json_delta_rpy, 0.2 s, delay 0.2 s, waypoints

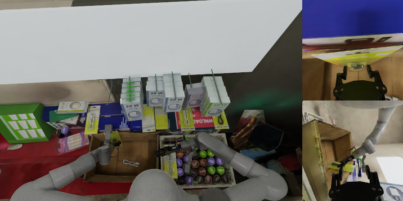R 260 -19 277, -18 96 -19, 6 20 98, 60. L 382 273 110, 50 2 -87, 4 -100 0, 55. Camera 71 11 1237, 49 -1 -87, -5 -100 -2

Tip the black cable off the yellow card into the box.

{"right": {"position": {"x": 0.1, "y": -0.6, "z": 0.2}}, "left": {"position": {"x": 1.9, "y": -0.3, "z": -1.1}, "rotation": {"roll": 0.2, "pitch": -0.1, "yaw": -0.3}}}
